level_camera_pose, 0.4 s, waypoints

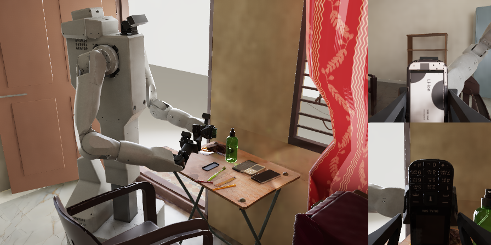R 63 707 1715, 43 -37 82, 89 1 -46, 62. L 73 683 1731, -44 -36 -82, -88 0 47, 45. Camera 889, 0 34 94, 100 0 0
R516677679543463582589501454062 L518671683456464418412500547045

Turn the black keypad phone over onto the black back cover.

R516677679544463582588501453062 L518671683456464418412500547034
